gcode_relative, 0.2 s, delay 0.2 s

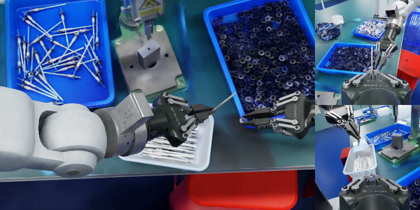R 384 -190 102, 4 89 -46, 96 -16 -24, 13. L 378 -110 184, 32 -75 -58, -92 -40 0, 6. Camera 125 -11 1015, 30 0 -95, -1 -100 0

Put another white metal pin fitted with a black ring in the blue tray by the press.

T1 G91 G1 X-4.9 Y16.5 Z4.2 A1.8 B-0.1 C2.2 S0.0
T2 G91 G1 X-0.5 Y-0.4 Z1.1 A-0.1 B0.0 C-0.1 S0.0
